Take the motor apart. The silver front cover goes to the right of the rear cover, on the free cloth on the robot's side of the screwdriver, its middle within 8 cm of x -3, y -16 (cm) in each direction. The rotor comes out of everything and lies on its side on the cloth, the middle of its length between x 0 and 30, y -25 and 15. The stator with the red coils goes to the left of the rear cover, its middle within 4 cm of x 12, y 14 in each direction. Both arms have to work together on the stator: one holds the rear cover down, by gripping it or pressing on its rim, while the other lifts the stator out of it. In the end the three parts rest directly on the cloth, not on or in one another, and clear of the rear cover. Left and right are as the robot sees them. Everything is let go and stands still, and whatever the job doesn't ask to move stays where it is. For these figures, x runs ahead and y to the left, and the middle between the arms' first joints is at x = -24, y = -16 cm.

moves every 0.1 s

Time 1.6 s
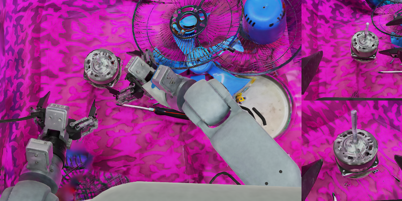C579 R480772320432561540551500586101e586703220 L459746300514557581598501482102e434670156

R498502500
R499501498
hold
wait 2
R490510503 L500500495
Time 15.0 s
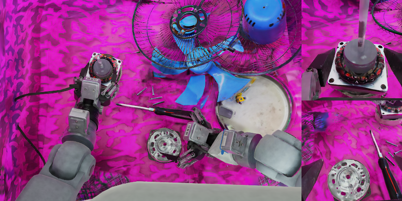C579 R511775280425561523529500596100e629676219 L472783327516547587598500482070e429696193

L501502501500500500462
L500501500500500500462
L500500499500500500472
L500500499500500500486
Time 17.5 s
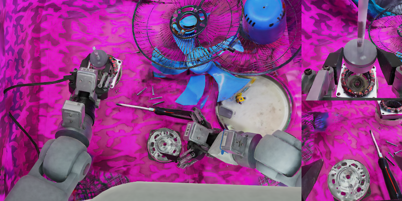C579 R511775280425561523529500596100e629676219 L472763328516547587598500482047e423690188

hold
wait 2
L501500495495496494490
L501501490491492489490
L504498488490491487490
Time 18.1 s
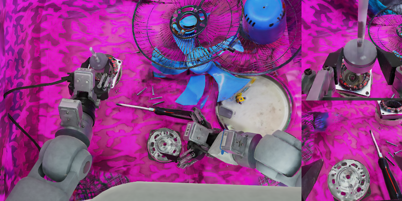C579 R511775280425561523529500596100e629676219 L472764325515553583599489489047e425690185

L504498488490491487490
L503498488490491488490
L503500488490491488490
L503501488490490487490
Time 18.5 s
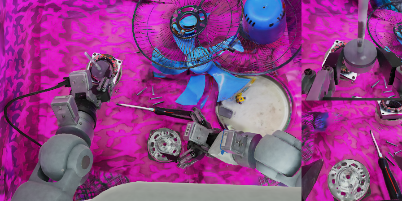C579 R511775280425561523529500596100e629676219 L473764320514563576596471506047e431690181

L502503488490490487490
L503505488490491487490e504500498
L502507488490491488490e498500501
L503508488490492488490
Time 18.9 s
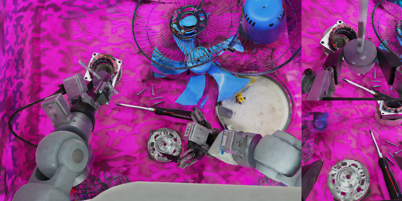C579 R511775280425561523529500596100e629676219 L473768314517572567587457525047e433691179

L505508490490492487490
L502509490490491488490e499501503
L502511489490490488490e492500505
L503512489491492488490
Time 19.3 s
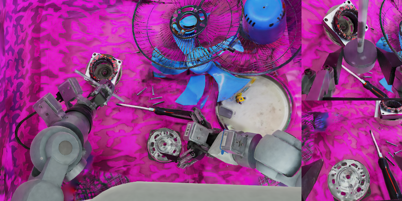C579 R511775280425561523529500596100e629676219 L474772309522578559574447543047e434691180

L504513488490492487490
L501514488489491488490e496502505
L502514489490490487490e488501507
L502514489490492488490
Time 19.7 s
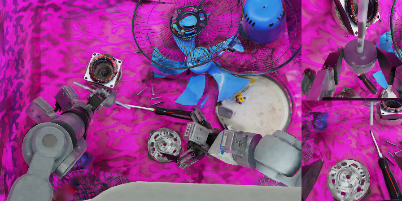C579 R511775280425561523529500596100e629676219 L475777304529582550556444560047e433692181

L503515487489492488490
L502514490490491488490e492501507
L503514489490491487490e485499508
L502515487489492488490
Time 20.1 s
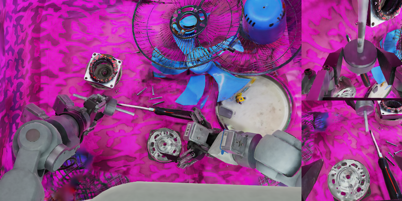C579 R511775280425561523529500596100e629676219 L476782299538583541538446575047e431692183

L503515487489491488490
L503515489490491487490e495501506
L503517488490491487490e490500507
L502524487490492490490
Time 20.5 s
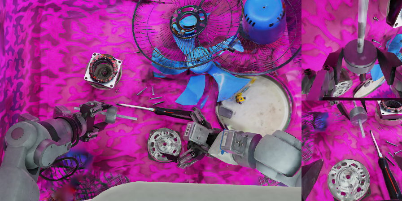C579 R511775280425561523529500596100e629676220 L477788294547581534518453587047e430693185

L505528487491493490490
R498501508507496498486 L504522492495496494490e495502508
R496502517514492497486 L501515497e490500507
R494502522517491497476 L502508500
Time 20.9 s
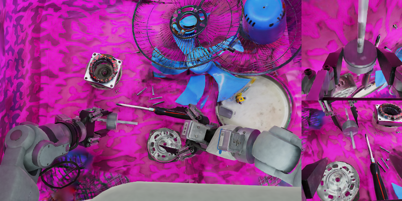C579 R510775284425561526522486597086e628677222 L477796292550581531511458590047e429693188

R496504521516491497483 L504506500
R495504520516491497475 L503503500500501499516
R496505521517491496483 L503501500501501499516e493498503
R495505520517491496475 L498488497501500499513e488493495
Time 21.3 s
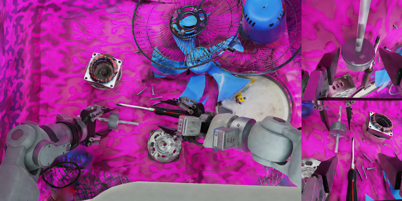C579 R508776293424558530507461592059e625679227 L477796292551580532510457590059e428693189

R495504520516491497483 L492477491
R495504520516491497476 L491471497499501505508
R496505521516491496483 L492471506498501510507
R495506520516491496477 L501475519499501513515
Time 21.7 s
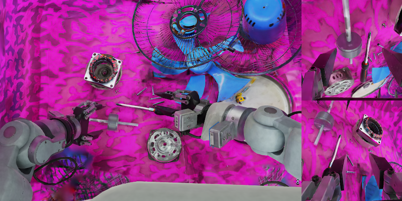C579 R506777302423554534493440580031e622682232 L472786292542586530515461591068e425691187

R494506520516491497485 L506483525498502516512
R493508518516491497481 L511486528498502516518
R492509518517491496487 L510486530498502516512
R490510517516491496488 L509489529497502516516
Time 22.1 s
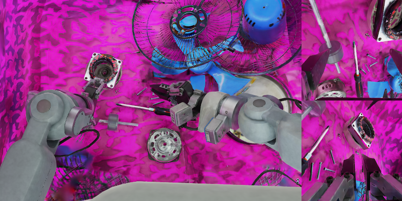C579 R503779310421550537480423561009e617684237 L473781303519595526525470592087e429697199

R489511517516491496494 L508491531497501516510
R487513515516491496493 L504496532497501516512
R486514511513492497500 L502499529496501514507e506509552
R489512507509494498500 L501501521497500510505e499503542
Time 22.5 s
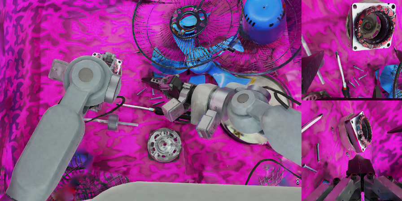C579 R498782316420546537471414542000e611687243 L474779314500597522530479593099e434702216

R493511505507496498500 L497504517497501508500
R495509504506497498500 L495506513497501506500
R495508502505497498500 L496505513498500505500
R496506502504497498500 L498505509498500504500e496498523
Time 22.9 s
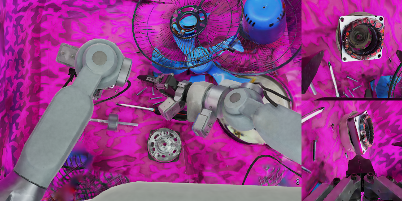C579 R495785318419545537466412532000e606689246 L472779321490598520531484594100e435703227

R496505502503498499500 L500505507498500503500e493496522
R496504502502499499500 L496504507498500504500
R497505501502498499500 L498504505498500503500
R497505501503498499500 L499504505498500503500
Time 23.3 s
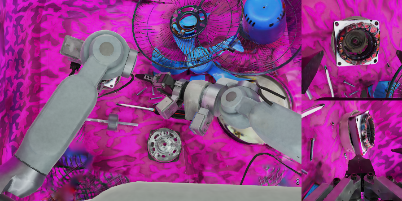C579 R493786320418544537464411528000e604690248 L471780324486597518531487594100e434702234

R497505501503498499500 L499504505498500503500e496496518
R498504499 L500503504e491495516
R500502500 L497502501
L499502499
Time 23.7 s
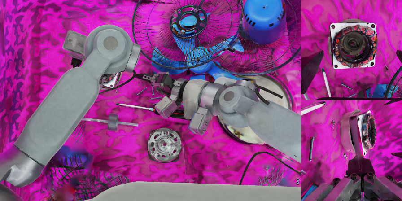C579 R493787320418544537464410526000e603690248 L471780325484597517531488594100e432701238

L500502498
R500502498 L501502498
R500502498 L501502498
L500502499
hold
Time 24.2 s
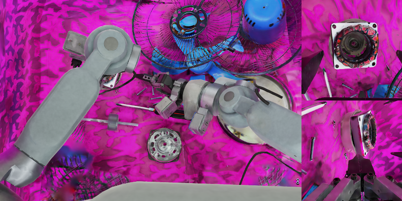C579 R493787320418544537463410525000e603690248 L471781325484597517531489594100e432701239

hold
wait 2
R489504498 L500509499497500501500
R479508497 L500516499495500502500
R480507496 L500515499495500502500
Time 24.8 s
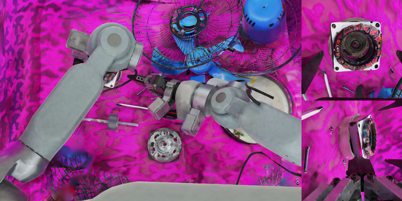C579 R487788319418543537464410525000e599692249 L471784325482598513532493595100e434701241

R487508499 L499514499496500501500e499496515
R490509502 L499514499496500501500e497495516
R489506502 L496513500496500503500
R493504503 L498511500
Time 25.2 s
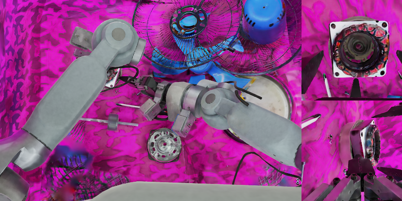C579 R482791319418544537464410526000e594694250 L471789325481598507532499595100e435699246

R496504504 L500509500
R497503503 L499508500e493496507
R499504502 L500506500e491495508
R500505501 L497504502
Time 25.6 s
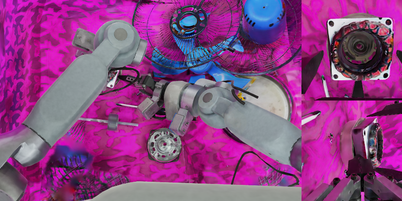C579 R482793320418544537463410525000e592694251 L471792324480598507532500595100e434698248

R500505500 L499503501500500500467
R500504500 L499501500500500500467
R500503500 L500500501500500500475e492495506
R500504499 L500500500500500500485e490494508
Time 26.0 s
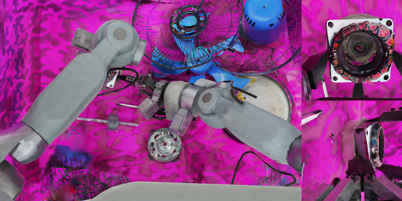C579 R481793321418543537464410525000e591695251 L470793325480598507532500595084e433698250

R500504499 L500500500500500500485
R501503499 L501500500500500500485
R501503499
R501503499
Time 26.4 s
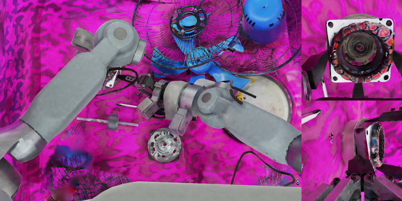C579 R481793321418543537464410525000e590695251 L470793325480598507532500595084e432697251

R501503498
R501503498
R501503499
R501503499
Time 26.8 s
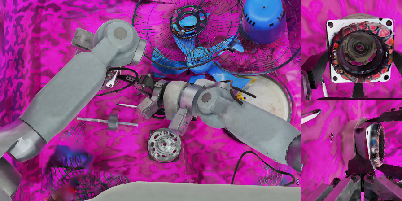C579 R481793321418543537464410525000e590695251 L470793325480598507532500595084e431697251

R501503499
R501503498
R501503498
R501503499
R501503499
R501503499 L501498500
R501503499 L501497501
R501503498 L501494502
R501503498 L501492502e492494507
R501503499 L501490503e490493509
R501502499 L500489505
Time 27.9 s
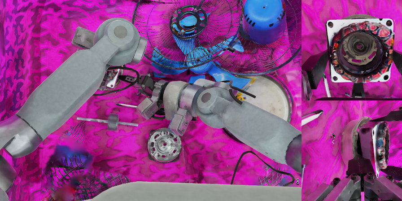C579 R481794320418544537463410525000e590695251 L471791324481598506532501595084e429695253

L498487506503500500490
L497485506505500500490
L495486506505500500490
L496489505503500500490e487493502
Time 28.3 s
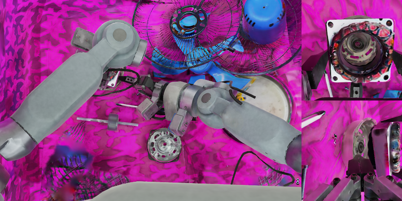C579 R481795320418544537463411525000e590695251 L472787324482598509532497595084e426694252

L495490505503499500490e487493504
L494489508504500500490
L496488508505500500490
L497490506504500500490
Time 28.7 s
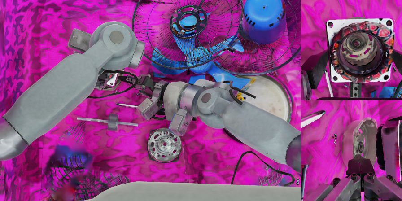C579 R481794320418544537463411525000e590695251 L472784324483598512532494595084e423693252

L496494505
L495496506
L495497506
L495497506
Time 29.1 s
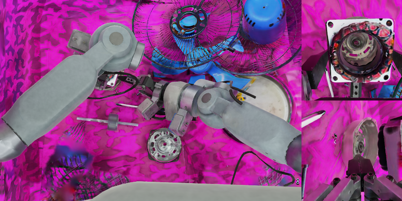C579 R481794320418544537463411525000e590695251 L472784324483598512532493594084e422693252

L495497506
L496498505
L498498503
L499499502
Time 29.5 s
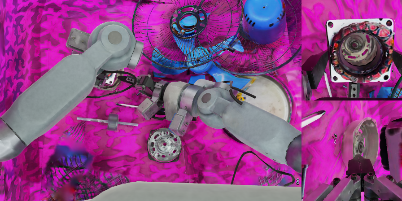C579 R481794320418544537463411525000e590695251 L471783325483598513532493595084e422693252

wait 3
L500500501e501501499
L502500501500503499490e503503495
L504500501501507498490e505507487
L505501499501509497490e508510479
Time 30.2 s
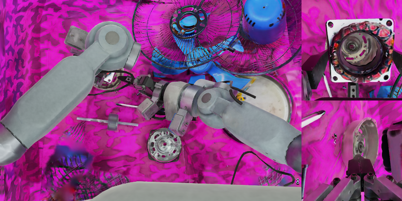C579 R481794320418544537463411525000e590695251 L471783327485598516538491592084e423694248

L503500499501510497490e510512474
L498501498502511498490e511513469
L491502495502512498490e512512464
L485504489500512499490e512511461
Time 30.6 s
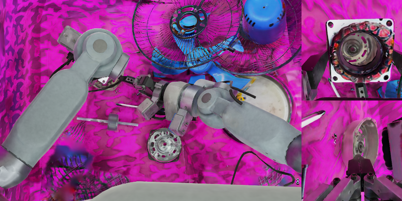C579 R481794320418544537463411525000e590695251 L468783326490597520554488583084e427699236

L477505485499511501490e513510460
L471506480499511502490e513507459
L467507475498510502490e512505459
L464508471496508503490e511503462
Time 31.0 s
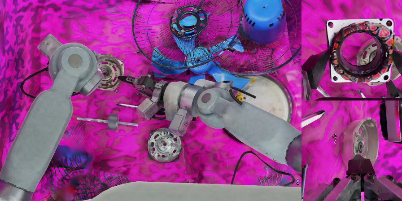C579 R481794320418544537463411525000e590695251 L455785319490597520568492573084e432702221

L465507470496506504490e510501467
L469506472496505503490e509500472
L477505476496504502490e507499478
L486502485498502501490e504499486
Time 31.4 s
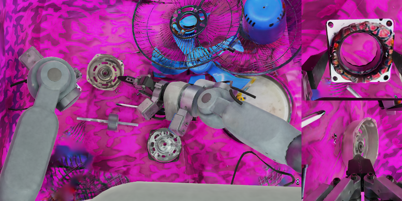C579 R481794320418544537463411525000e590695251 L443788310486598516573499569084e434702211

L496501493e502499493
L501500498
L502500499
L502500499
L502500498
L501500498
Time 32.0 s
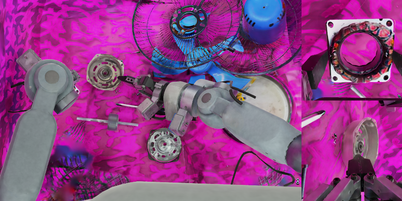C579 R481794320418544537463411525000e590695251 L443788309486598516573499568084e435702210

hold
hold
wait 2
R500498500 L500510500
R500497500 L501520500
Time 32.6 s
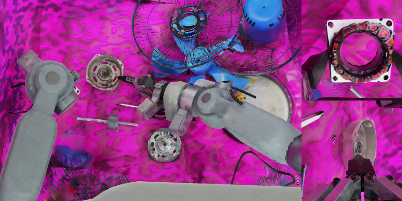C579 R481794320418544537463410525000e590695251 L443790309487598516573499568084e434702210

R500496500 L500524498e482496510
R501496500 L500521499e477495512
R501494500 L497515501
R500491501 L499511501
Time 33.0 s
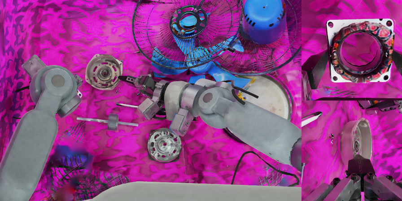C579 R482792320418544537463411525000e593694251 L443797309487598516573499568084e429700213

R504485498500500501514 L499507500
R510479496500500501506 L499504501e489497506
R516476494500500500515 L500502501500500501514e488496507
R517473491500500501511 L498500502500501501511
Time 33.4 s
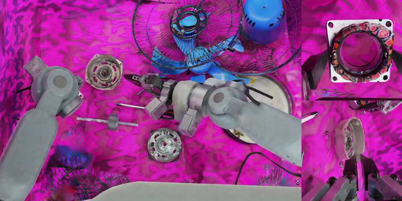C579 R487785318418544537463411526010e602690248 L443798309486598516573499568088e427700214

R516471490500500501536 L499496501500500500508
R516472490500500501530 L499495497
R511470492501500501540 L499485497
R509470493500500500540 L498477496
